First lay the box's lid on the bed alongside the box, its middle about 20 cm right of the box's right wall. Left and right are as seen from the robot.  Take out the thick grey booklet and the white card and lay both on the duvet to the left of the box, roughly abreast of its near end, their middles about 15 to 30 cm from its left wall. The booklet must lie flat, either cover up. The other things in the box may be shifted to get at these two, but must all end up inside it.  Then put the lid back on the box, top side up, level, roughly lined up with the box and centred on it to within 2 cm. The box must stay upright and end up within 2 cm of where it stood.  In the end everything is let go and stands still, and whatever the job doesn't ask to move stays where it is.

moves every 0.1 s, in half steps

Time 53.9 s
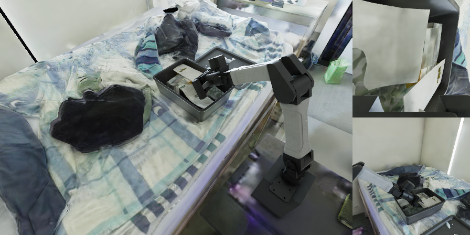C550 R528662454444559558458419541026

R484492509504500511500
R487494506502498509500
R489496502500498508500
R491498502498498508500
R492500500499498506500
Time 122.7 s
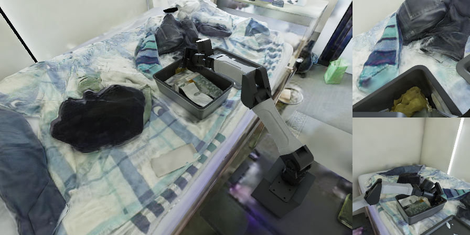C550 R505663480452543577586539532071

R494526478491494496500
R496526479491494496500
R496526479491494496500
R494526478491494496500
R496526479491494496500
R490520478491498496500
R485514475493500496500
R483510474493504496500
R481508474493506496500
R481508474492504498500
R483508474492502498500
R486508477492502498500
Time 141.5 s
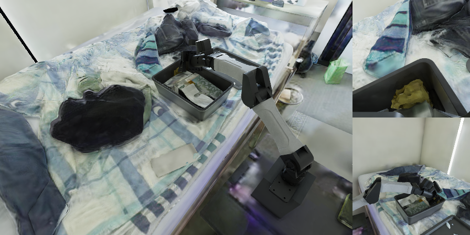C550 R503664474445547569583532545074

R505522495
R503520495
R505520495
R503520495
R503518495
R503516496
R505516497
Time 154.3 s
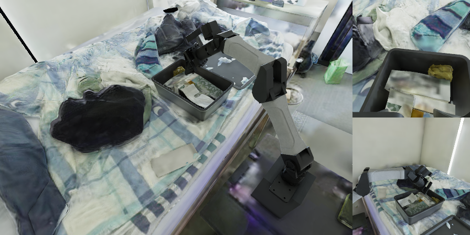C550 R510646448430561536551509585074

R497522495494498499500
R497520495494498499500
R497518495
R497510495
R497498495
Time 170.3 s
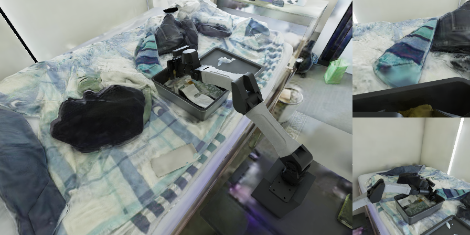C550 R487667474441529575579505561075

R482500486
R486500489
R491500492
R495500495
R497500495
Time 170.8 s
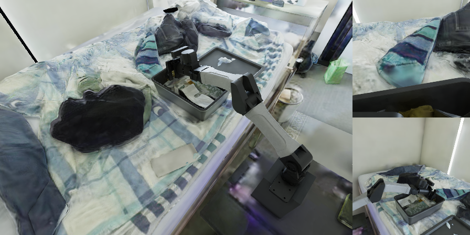C550 R485667473440529574579505561075

R496500497
R496500497
R496500497
hold
R493500493
R486500489500496500500
R477500481
R470500476500494500500
R469500473500494500500
R472500476500494500500
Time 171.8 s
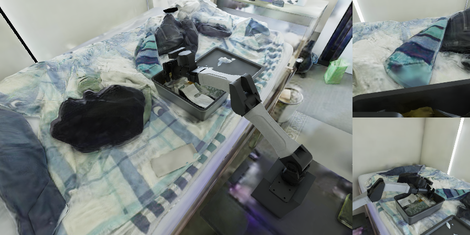C550 R481667469438529572577505564075

R482498486
R490498490
R491500492500498500500
R489500492
R491498492
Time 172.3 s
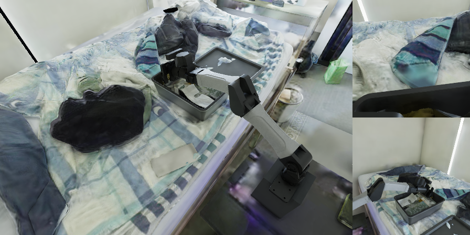C550 R478667467436529571575505565075

R488498489500496500500
R488498489
R488498489
R489498492
R493498495
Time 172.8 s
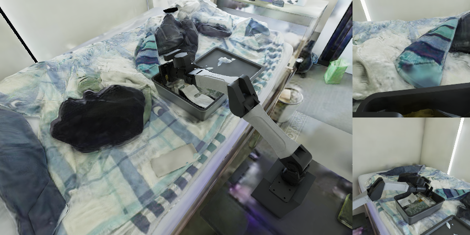C550 R476667465435529570574505567075

R496498497
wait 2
R502492498502498498500
R503484496505496495500
R505466493511492488500
R509446487514486482500
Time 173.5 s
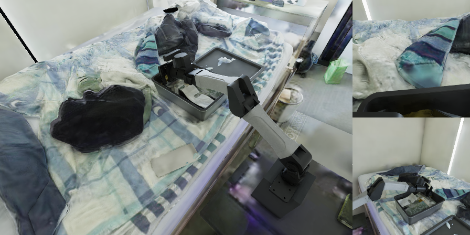C550 R476667465435529570574502567074

R512432480517480477500
R516418473518474473500
R517408465520468471500
R518404459520462471500
R521420455516460469500
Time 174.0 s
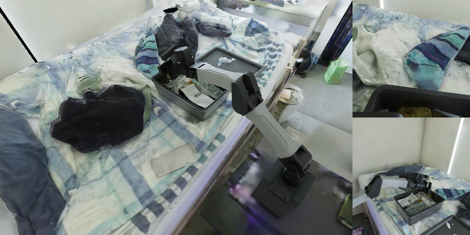C550 R478660460430536562561485578074

R523442454512462470500
R522464462509470473500
R521476467504476478500
R520478473504482482500
R519474475503486486500
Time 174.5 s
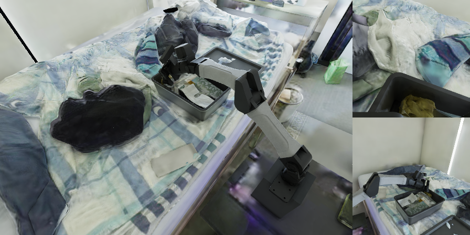C550 R481661455428547551545475586074

R516466479504486489500
R516460481504488491500
R514458478504488493500
R514454482505490495500
R511454486505492497500
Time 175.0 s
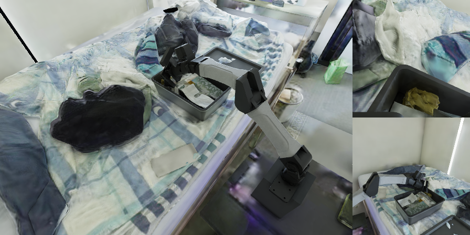C550 R483662452428552547538473588074

R508456489504494499500
R506456491504496501500
R505456493
R507456493
R505458495
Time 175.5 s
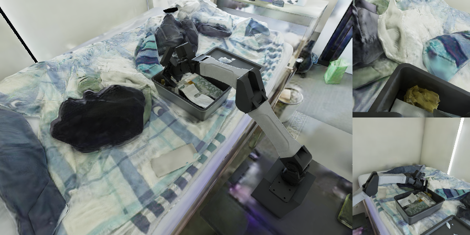C550 R484661451429553546536473589074

R500462500505498505500
R500478502
hold
R500518502
R500520502
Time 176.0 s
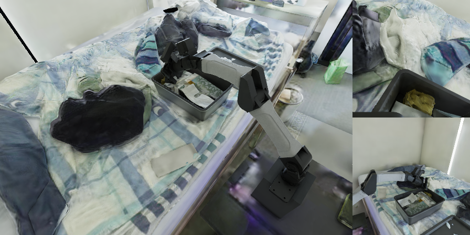C550 R484655450427551546536472589074

R499512504
R497504505
R497504505
R497506504
R500508502
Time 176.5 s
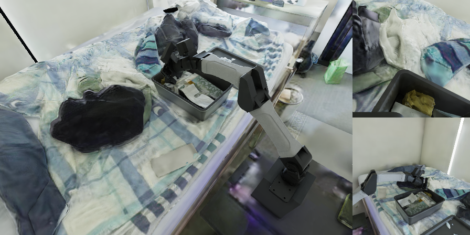C550 R484655451427550546536471589074

R500510500
R500510500
R500510500
R500510500
R500516500
R498520500
R498530502497500495500
R498540502497500495500
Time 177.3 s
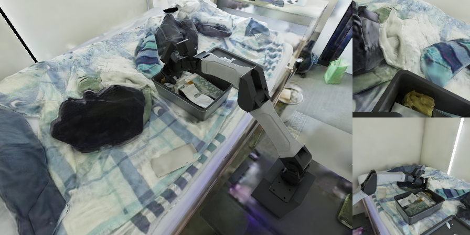C550 R483655451427550546536471589074

R497544504497500493500
R499540504
R497532504
R497526505
R497526505503500496500
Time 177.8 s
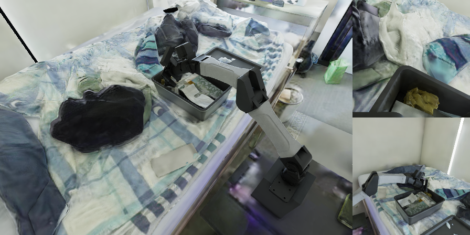C550 R483660451427551546536471589074

R497534504
R500536502499500494500
R500534500499500494500
R500530500499500494500
R500520500
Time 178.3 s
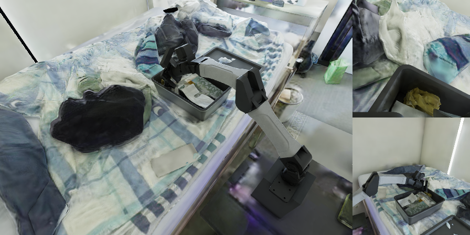C550 R483662452427551545535471589074

R500520500
R500520500
R502518500
R502510502
R504508503
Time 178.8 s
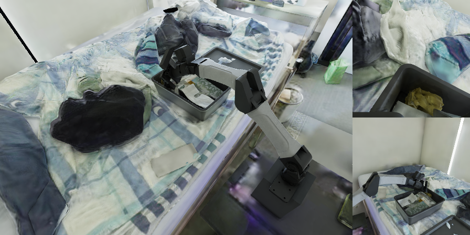C550 R482664451427552545534471589074

R504508503
R506508501
R506508501
R506508501
R504508501
R506508501
R506508501
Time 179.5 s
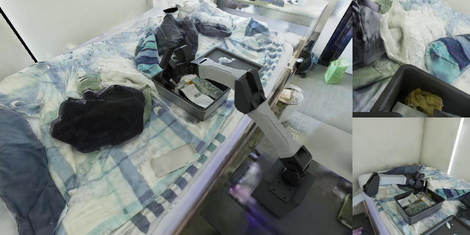C550 R482664451427552545534470589074

R504508501
R504508499
R506508501498504498500
R509508504498506498500
R511508506498508498500
R515508509498512498500
R514508511496514497500
R516508511496516499500
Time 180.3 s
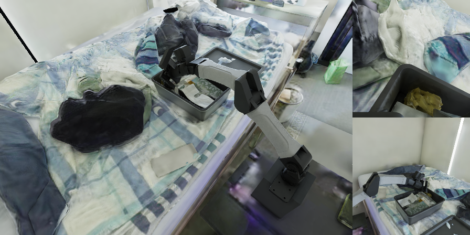C550 R482664452429552547536470588074

R520508514496516499500
R521508516498516500500
R523508519498516500500
R526508522498518500500
R528508524498520500500
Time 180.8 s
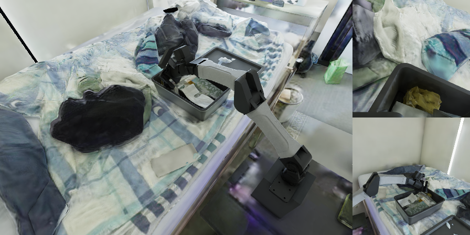C550 R483664452431553549540471587074

R531508527498520498500
R533506529500520498500
R535506531500520498500
R533506529500518498500
R531506529500516498500
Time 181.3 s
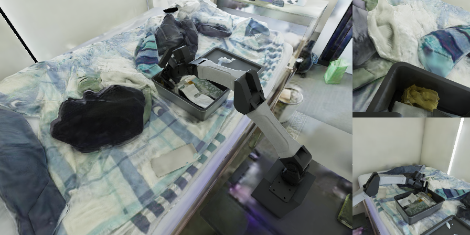C550 R483664453433553552544472585074

R529504526500514498500
R527504526500512500500
R528502524500512500500
R526500523502510500500
R526500523502510500500
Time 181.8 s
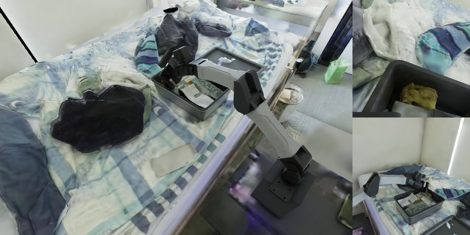C550 R485665454436554554547472584074

R522498521502508500500
R515494515
R505488507
R505488507
R505490507
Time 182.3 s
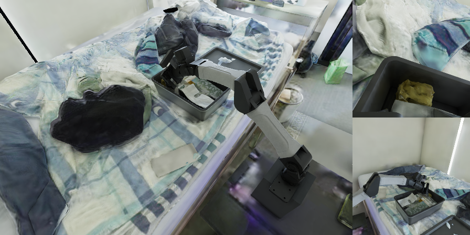C550 R486666455437554555549472583075

R505488507
R505488505
R505488505
R505488505
R505488505
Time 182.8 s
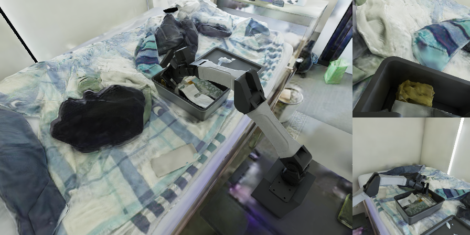C550 R486667455437554556549472583075

R505488505
R505488505
R507488505
R507488505
R509488508
R511490508500502498500
R512490511
R512490511500504498500
R514490513
R514494513
R514494513
R512494513
R512494513
R512494513
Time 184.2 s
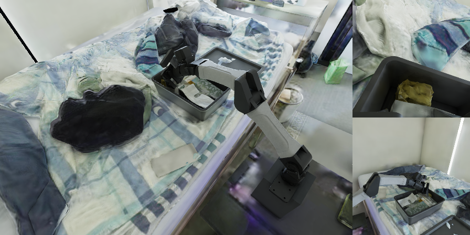C550 R487666455437554555549472583075

R512494513
R512496513
R510500510
R509504508
R509504508
R509504508
R509506508
R509506508
R509506508
R509506508
R509506508
R509504508
R512498511500506500500
R514492511502506502500
R518484514502508502500
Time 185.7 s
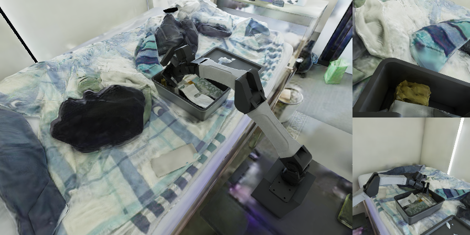C550 R487665456437554556549472582075

R521476516501510504500
R523470517501510506500
R525468517501512506500
R523468517501512506500
R524472515499510506500
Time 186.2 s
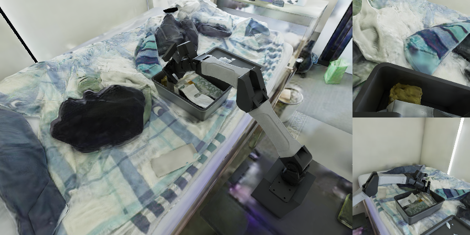C550 R489660458437551558553473581075

R520484510497510504500
R517486507498508502500
R515486507500508502500
R513486505500506502500
R513486505500506502500
R513486505500506502500
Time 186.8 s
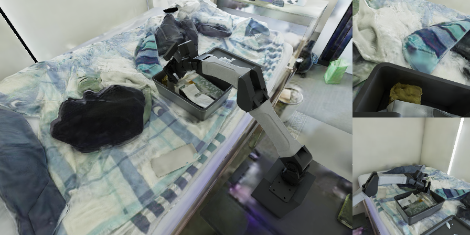C550 R490660458437551559554474580075

R511486504500506502500
R509486506
R505488503
R502486502
R502486500
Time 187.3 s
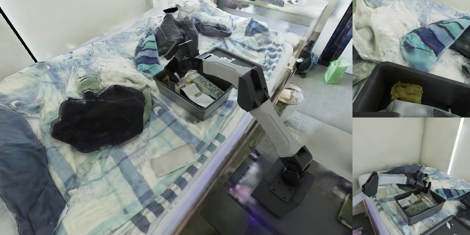C550 R491660459438552559555475580075

R500486500
R500486502
R499488504
R497488504
R497488504
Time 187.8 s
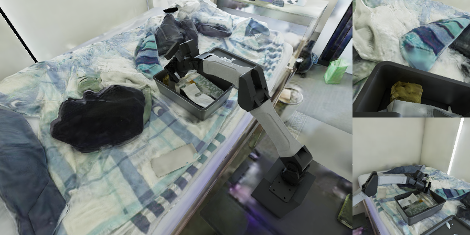C550 R491660458439552559556475579075

R497488504
R496488501
R496488501
R496490501
R496492501
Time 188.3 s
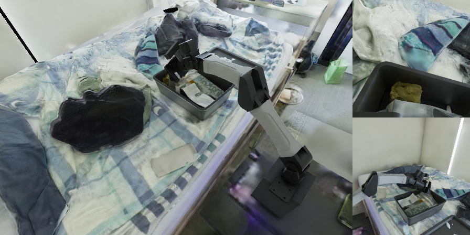C550 R492659459439552560556475579075

R496494501
R494496501
R494498501
R496498501
R496498501
R496498499
R496498499
R496498501
R496498501
R496498499
R496502499
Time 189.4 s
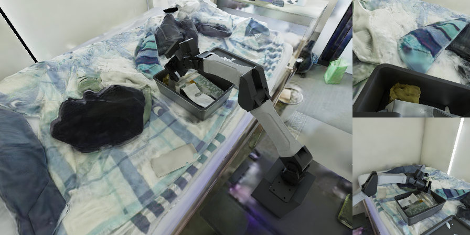C550 R492658459439551561557474578075

R496504497
R496506497
R497506495
R497506495
R500500500
R502494502502498500500
R504488503
R505486503502500502500
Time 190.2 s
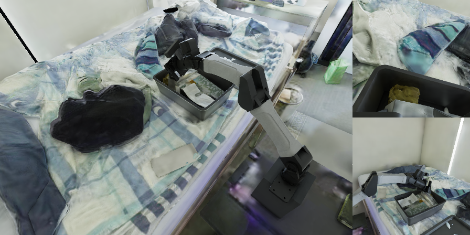C550 R491657460439550561557474578075

R505480503
R507474504501500504500
R509470504
R511464506503500507500
R513462507503502507500
R513464507503502507500
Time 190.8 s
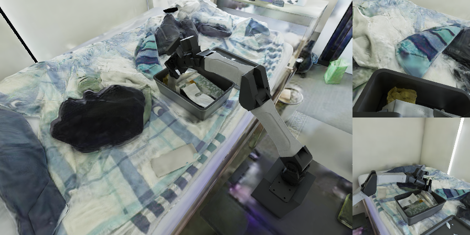C550 R492654460438548562558474577075

R513472505
R512484502
R511498498496500501500
R509504496494498501500
R509506494492498500500
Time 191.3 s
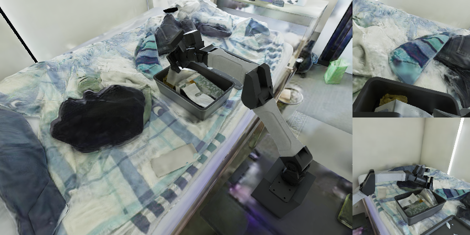C550 R494645463438542566561472574075

R510508492492498500500
R510510492492498500500
R510512492492498498500
R508516491490498498500
R502522488490496498500
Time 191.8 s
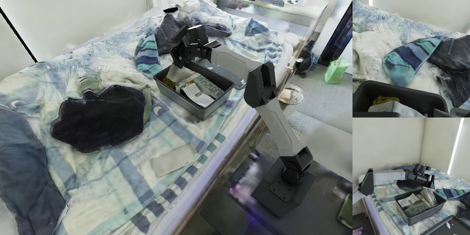C550 R498640466439539569564472572075

R499528485488496498500
R499530485488496500500
R501530486486496499500
R503530484486496499500
R496536479484494497500
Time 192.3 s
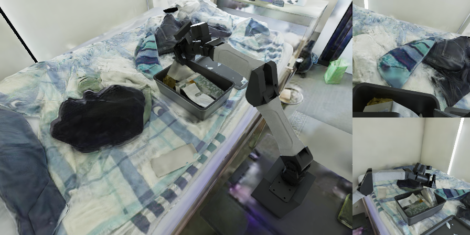C550 R501637468441537572567472569075

R489542475484492497500
R480550469483490495500
R472554464483488495500
R471554464483488495500
R471554464483488495500
R472554464483488495500
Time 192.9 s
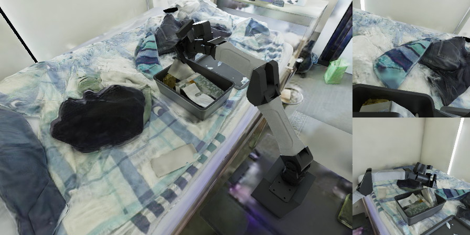C550 R503636470442536573568472568075

R472554464483488495500
R474552466483488495500
R479550471485490495500
R489542482487494495500
R501534496493498496500
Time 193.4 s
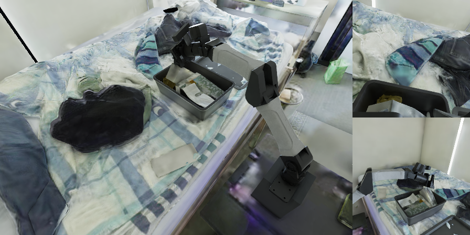C550 R498639464437540566563476574075

R511526508495502497500
R514522513
R516518513498506498500
R514518513499506496500
R514518513499506496500
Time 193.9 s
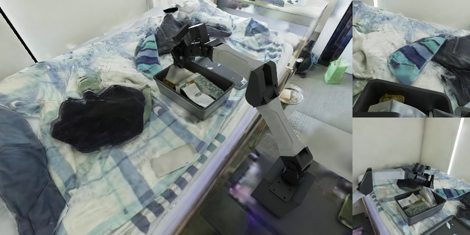C550 R497639463437541566562477575075

R514518513
R514518513
R514516511
R514516511
R514516511
R514516511
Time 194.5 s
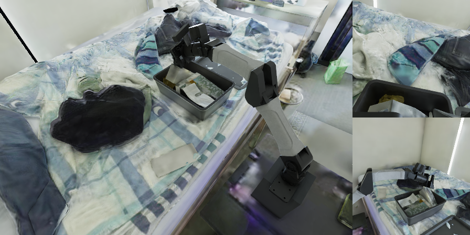C550 R497639464437541566562477575075

R513516509
R513518509
R513518509
R513518509
R513518509
R513518509
R515514509
R515512509501504496500
R516508509
R518506510
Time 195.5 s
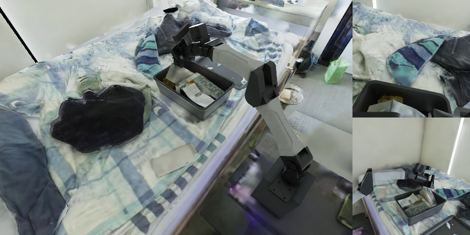C550 R498639464437540566563477574075

R520506510501506496500
R522504511501506496500
R522502513500506498500
R524502511500506498500
R525502509501506496500
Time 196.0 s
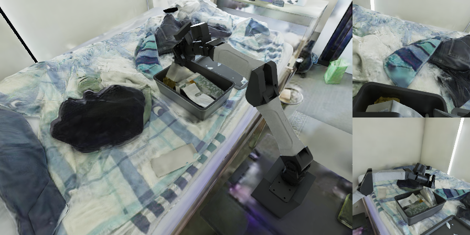C550 R499638466437538568564477573075

R523502507499506496500
R524504505497504495500
R524504503497504495500
R526502505497504495500
R524504503497504495500
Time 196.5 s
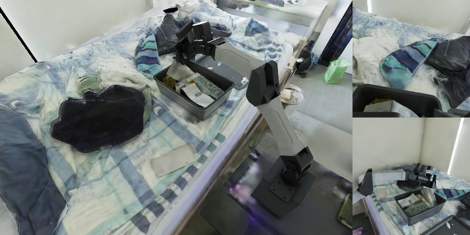C550 R501637469438536569566476571075

R521506498497504493500
R514508493495502493500
R511512488495502493500
R507512487495500493500
R507512487495500493500
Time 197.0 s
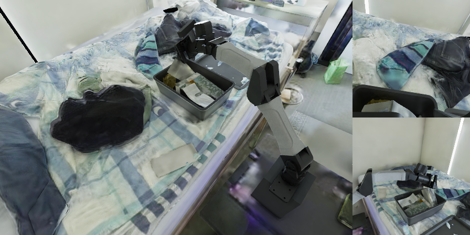C550 R502636470438535570567476571075

R507512487495500493500
R507512487495500493500
R507512487495500493500
R507512485495500493500
R507512485493500493500
R505512485493500493500
R507512485493500493500
R505512485493500493500
